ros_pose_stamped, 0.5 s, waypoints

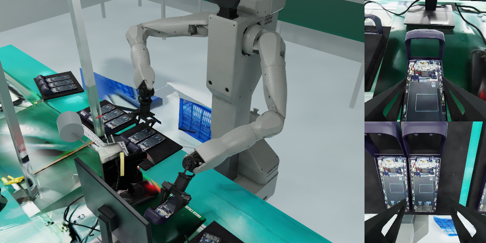R 517 -216 50, 21 1 -98, -1 -100 -1, 90. L 838 314 48, 70 2 -71, 3 -100 0, 75. Base. Camera 1623 1147 1276, -60 -57 -56, -69 72 0
right_pose: {position: {x: 0.5170, y: -0.2156, z: 0.0497}, orientation: {x: -0.994, y: 0.005, z: -0.106, w: 0.003}}
right_gripper: {position: 0.0896}
left_pose: {position: {x: 0.8380, y: 0.3135, z: 0.0482}, orientation: {x: -0.924, y: -0.013, z: -0.381, w: 0.006}}
left_gripper: {position: 0.0749}
base: {forward: 0.0000, left: 0.0000, turn_left: 0.000}

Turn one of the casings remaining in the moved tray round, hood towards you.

right_pose: {position: {x: 0.5171, y: -0.2156, z: 0.0497}, orientation: {x: -0.994, y: 0.005, z: -0.107, w: 0.003}}
right_gripper: {position: 0.0890}
left_pose: {position: {x: 0.8381, y: 0.3136, z: 0.0483}, orientation: {x: -0.925, y: -0.013, z: -0.381, w: 0.006}}
left_gripper: {position: 0.0676}
base: {forward: 0.0240, left: -0.0001, turn_left: 0.000}
